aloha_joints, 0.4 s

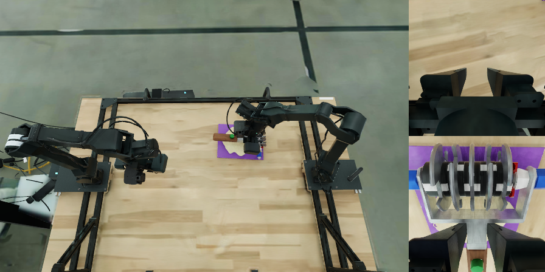R joints -31 99 57 -35 -6 -28, 161 -165 47, 2 24 -97, -100 6 -1, 24. L joints -3 71 55 -59 0 99, 2 208 151, 0 -26 -97, -16 -95 26, 33. Camera -291 4 1042, 43 1 -91, -1 -100 -1
[-0.046, 1.235, 0.958, -1.024, -0.008, 1.730, 0.41, -0.539, 1.727, 0.992, -0.612, -0.104, -0.488, 0.30]

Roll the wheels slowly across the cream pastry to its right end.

[-0.046, 1.235, 0.958, -1.024, -0.008, 1.730, 0.41, -0.486, 1.903, 1.184, -0.824, -0.004, -0.441, 0.00]
